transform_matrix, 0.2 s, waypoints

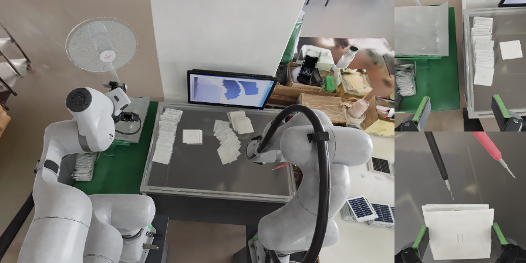R 454 -287 11, 11 -3 -99, -96 27 -12, 90. L 349 368 382, 48 1 -88, 1 -100 0, 91. Camera -182 33 1145, 55 3 -83, 10 -99 3
right matrix: -0.270 -0.956 0.115 0.454 -0.963 0.268 -0.031 -0.287 -0.001 -0.119 -0.993 0.011; gripper: 0.090
left matrix: 0.878 0.015 0.479 0.349 0.014 -1.000 0.006 0.368 0.479 0.002 -0.878 0.382; gripper: 0.091

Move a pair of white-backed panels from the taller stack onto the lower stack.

right matrix: -0.270 -0.955 0.121 0.457 -0.963 0.268 -0.032 -0.287 -0.001 -0.125 -0.992 0.015; gripper: 0.091
